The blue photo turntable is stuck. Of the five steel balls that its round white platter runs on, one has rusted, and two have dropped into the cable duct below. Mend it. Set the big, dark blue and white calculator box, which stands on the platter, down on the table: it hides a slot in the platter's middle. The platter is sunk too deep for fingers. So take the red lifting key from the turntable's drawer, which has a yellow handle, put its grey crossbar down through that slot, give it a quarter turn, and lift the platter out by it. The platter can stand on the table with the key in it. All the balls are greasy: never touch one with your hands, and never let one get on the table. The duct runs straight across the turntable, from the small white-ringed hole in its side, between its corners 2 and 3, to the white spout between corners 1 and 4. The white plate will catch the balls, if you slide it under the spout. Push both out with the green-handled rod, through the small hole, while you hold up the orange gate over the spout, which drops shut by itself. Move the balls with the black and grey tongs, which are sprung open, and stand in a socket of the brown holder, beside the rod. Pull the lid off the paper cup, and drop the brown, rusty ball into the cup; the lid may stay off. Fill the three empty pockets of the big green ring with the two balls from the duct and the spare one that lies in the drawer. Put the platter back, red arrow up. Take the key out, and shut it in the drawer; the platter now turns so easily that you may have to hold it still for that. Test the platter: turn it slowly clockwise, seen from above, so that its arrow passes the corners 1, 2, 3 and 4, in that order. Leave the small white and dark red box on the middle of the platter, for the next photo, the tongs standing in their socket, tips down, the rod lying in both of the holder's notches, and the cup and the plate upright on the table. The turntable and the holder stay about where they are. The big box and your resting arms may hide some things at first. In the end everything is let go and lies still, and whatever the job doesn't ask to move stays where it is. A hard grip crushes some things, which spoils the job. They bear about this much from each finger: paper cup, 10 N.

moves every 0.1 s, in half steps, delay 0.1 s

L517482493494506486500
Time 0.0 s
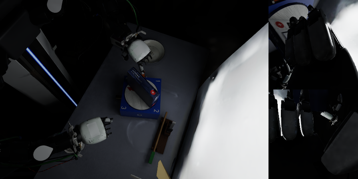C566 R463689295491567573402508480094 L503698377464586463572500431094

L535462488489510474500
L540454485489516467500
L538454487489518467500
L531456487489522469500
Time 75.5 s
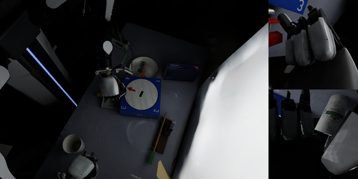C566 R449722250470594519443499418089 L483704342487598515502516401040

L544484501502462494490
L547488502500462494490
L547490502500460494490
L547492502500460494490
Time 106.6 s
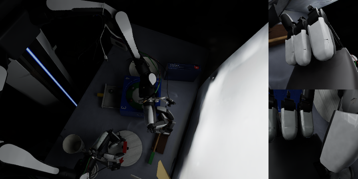C566 R489722276554584497492501400049 L544708299558578477463500407052

L509506497
L504504499499500502477
L502500501499500502477
L500500500500500500484
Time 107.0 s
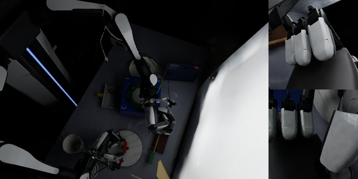C566 R489722276554584497492501400049 L545709298558578477463500407044

L500500500500500500495
hold
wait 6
L502472501
L500444500
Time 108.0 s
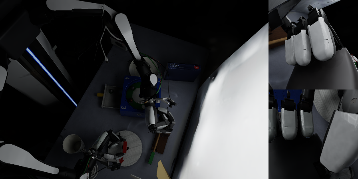C566 R489722276554584497492501400049 L544709298557579477463500407035

L500418500
L503404499
L480406511502488501500
L456412520508478502500
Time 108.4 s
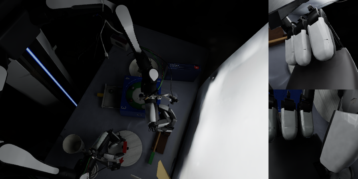C566 R489722276554584497492501400049 L544696298556580478464500407035

L434430523508474502500
L430444524504472499500
L437468520503478503500
L439478529503478503500
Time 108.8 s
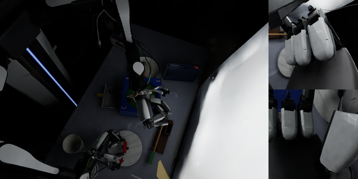C566 R489722276554584497492501400049 L534684303557582493482504402035

L441478540504472499500
L451482537505476497500
L445486535503478497500
L441488542499474496500
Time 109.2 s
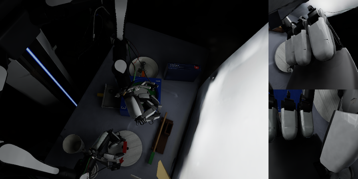C566 R489722276554584497492501400049 L525682310556582506499507400035

L444490539499476496500
L441492540499478496500
L436496543497476495500
L441494540498476493500
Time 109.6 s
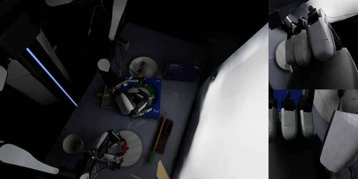C566 R489722276554584497492501400049 L515680319556581515518506402035

L439496540495478494500
L443494541495478494500
L448496538495480494500
L461496525497486497500
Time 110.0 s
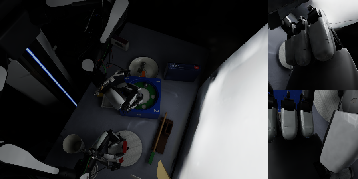C566 R489722276554584497492501400049 L505679327556580522534502406035

L469506518499492497500
L477514514499492497500
L481518513499494497500
L484514510498496499500
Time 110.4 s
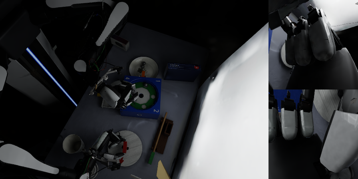C566 R489722276554584497492501400049 L500680331556579525540500408035

L487508508498496499500
L489506507499496497500
L492510504
L496514501
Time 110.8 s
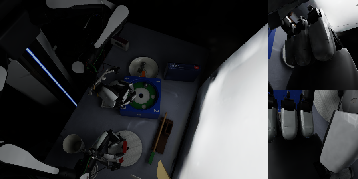C566 R489722276554584497492501400049 L498682333556579526543499410035

L498514499
L500508500
L502502501
hold
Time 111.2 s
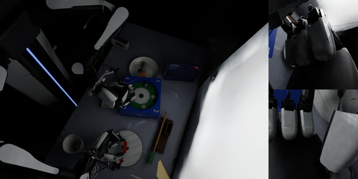C566 R489722276554584497492501400049 L497685333556579526543499410035

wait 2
L500510500
L500520500
L499522502
L498518499
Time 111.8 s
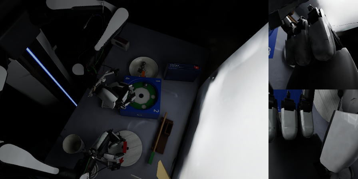C566 R489722276554584497492501400049 L497687333556579526543499410035

L498514499
L499512497
L496514499
L496514499
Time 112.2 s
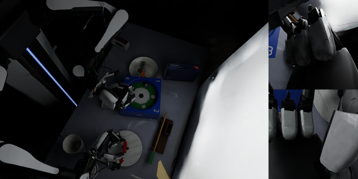C566 R489722276554584497492501400049 L497690333556579526543499410035

L494514498
L496508499500498500468
L498502499500498500468
L500500500500500500474
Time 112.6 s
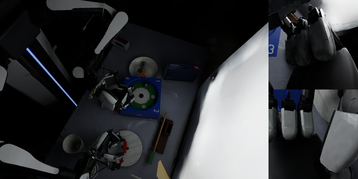C566 R489722276554584497492501400049 L496692332556579526543499410031

L500502500500500500474
L500502500500500500474
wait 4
L500472500
L499444502
L485430487497508501490
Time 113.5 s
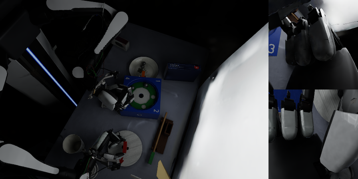C566 R489722276554584497492501400049 L496690333555579527543500410030

L473430473497518501476
L454462460501528504484
L444482451501534504484
L456496461501526504484
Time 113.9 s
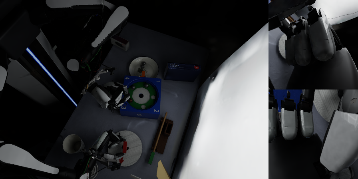C566 R489722276554584497492501400049 L491679327558579520533499405021

L454498460501526504490
L449494455501530503490
L457494462499524502490
L452496460499526502490
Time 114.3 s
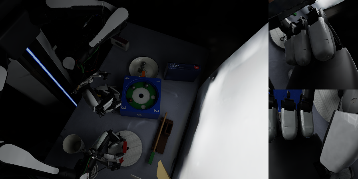C566 R489722276554584497492501400049 L483679320559580510515501401021

L447494454501530503490
L457494462501526503490
L452492458499528504490
L447494454501530503490
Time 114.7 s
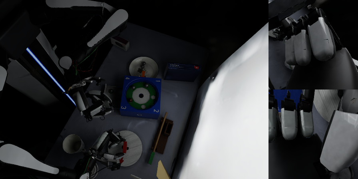C566 R489722276554584497492501400049 L474678312559581500497501400021

L457494462501526503490
L452494458499526502490
L449492455499528502490
L456494461499524502490
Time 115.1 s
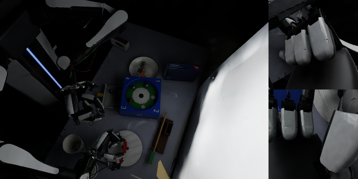C566 R489722276554584497492501400049 L466677304557582490480502402021

L450494459497526501490
L445494456498528499490
L448494459500526500490
L444492457499526502490
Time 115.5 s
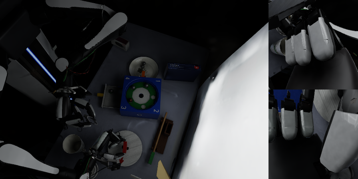C566 R489722276554584497492501400049 L456676296554582480463501407021

L440492456498528499490
L442492459498526499490
L440494458497526501490
L444494459498524499490
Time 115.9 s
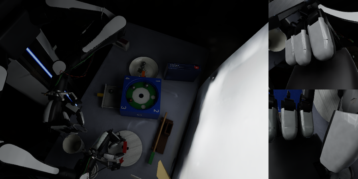C566 R489722276554584497492501400049 L446675289550581470448501415021

L448494465498522499490
L458496472497518501490
L467500479498514499490
L474506483498510499490
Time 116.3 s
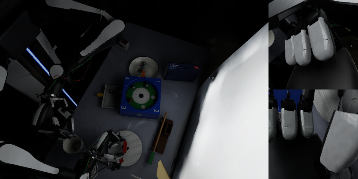C566 R489722276554584497492501400049 L437674283545581462437500423021

L477508487500508500490
L480508490500506500490
L484508491500506500490
L486506491
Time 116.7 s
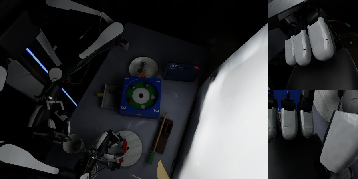C566 R489722276554584497492501400049 L433675280544580460433499426021

L486506491500506500490
L486506491498506499490
L489504495
L494504498
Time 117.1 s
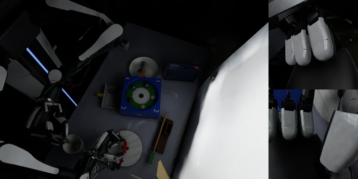C566 R489722276554584497492501400049 L431676279543580458431499428021

hold
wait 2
L522500517502492501490
L546502535502484501490
L563500547502480501490
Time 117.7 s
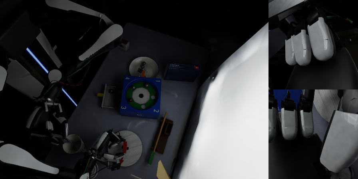C566 R489722276553584497492501400049 L432676280543580458432499427021

L548502534503484499490
L546500535503484499522
L550500543500480500522
L557500551500476500517
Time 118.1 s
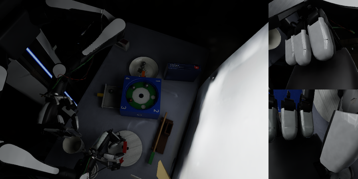C566 R489722276553584497492501400049 L442676287547581465441499419024

L545502537503482499509
L545502537503484499506
L551502543500480500500
L559500552500476500500
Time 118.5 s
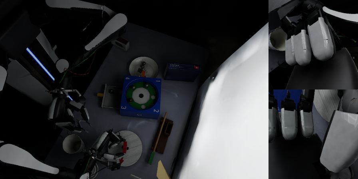C566 R489722276553584497492501400049 L451677294551581472452500412034

L545502537503482499500
L543500538501482498500
L548500546501476498500
L556502555501474498500
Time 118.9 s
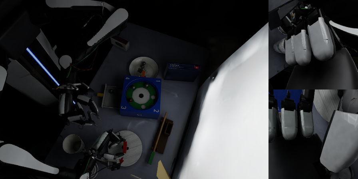C566 R489722276553584497492501400049 L460677302555581479464500407034

L541500536501482498500
L543500536501482498500
L549500545500476500500
L557500553500474500500
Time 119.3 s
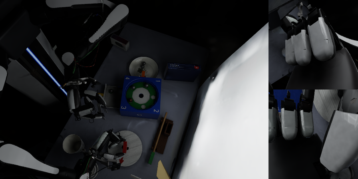C566 R489722276553584497492501400049 L468677309557581487477500403035

L543502536501482498500
L543500536499482497500
L550502543499476497500
L557502551501474498500
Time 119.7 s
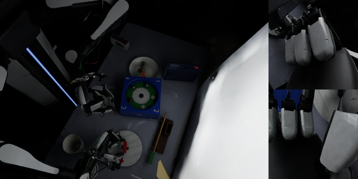C566 R489722276553584497492501400049 L477678317559581494491500400035

L543500538501482498500
L543500538501480498500
L548500542498478499500
L550502543498478499500
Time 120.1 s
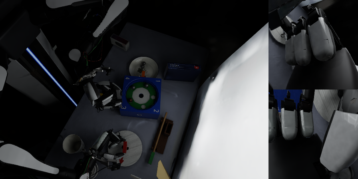C566 R489722276553584497492501400049 L485678324559581502505499400035

L545500537501480498500
L533508529501484498500
L524516522501488498500
L519518519503492499500
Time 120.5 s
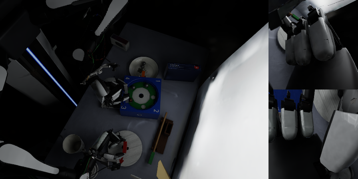C566 R489722276553584497492501400049 L492679330559580508516499401035

L517516514502494501500
L513510510501494498500
L512508510499494497500
L508506509
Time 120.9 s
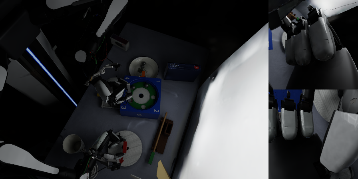C566 R489722276553584497492501400049 L495682332559580511520499402035

L503510505
L501512503
L501514503
L502508501
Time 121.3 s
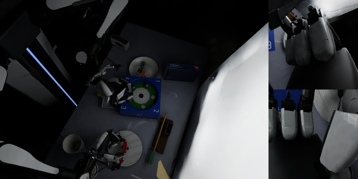C566 R489722276553584497492501400049 L496684333559580512521499402035

hold
hold
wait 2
L502512501
L506522500
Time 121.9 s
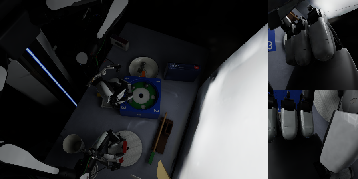C566 R489722276553584497492501400049 L496685333559580511521498402035

L506524500
L504520501
L502516501
L500514500
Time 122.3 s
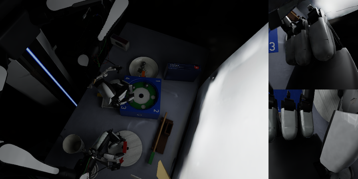C566 R489722276553584497492501400049 L497688333559580512522498402035

L500516500
L496516499
L496516501
L497510501500500500464
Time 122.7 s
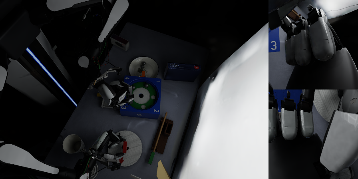C566 R489722276553584497492501400049 L496691333559580512521498402035

L500504500500500500464
L500500500500500500475
L500498500500500500475
L500500500500500500475
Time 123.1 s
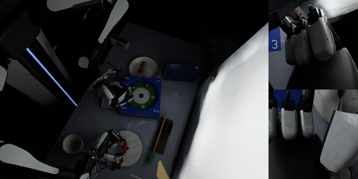C566 R489722276553584497492501400049 L496692333559580512521499402030

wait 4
L500490500
L500480500
L502458501
L504440499
L504454499
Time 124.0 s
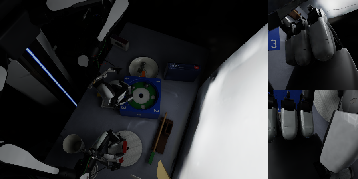C566 R489722276553584497492501400049 L496688333558580513521500402030

L502478501
L499496502
hold
hold
